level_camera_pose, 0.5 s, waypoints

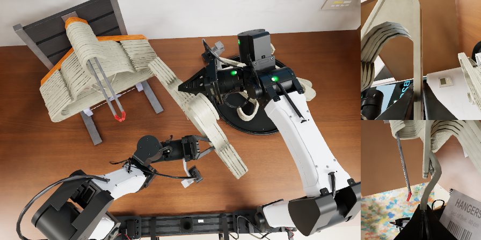R 2 538 294, -96 29 -1, 29 95 -10, 4. L 91 670 191, 99 -9 13, 4 95 30, 11. Camera 900, -1 93 36, 100 1 0
R501635323404529499529595490004 L523668298599491513504595530011

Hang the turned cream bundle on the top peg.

R500634323404529499529595490034 L523668298599491513504595530000
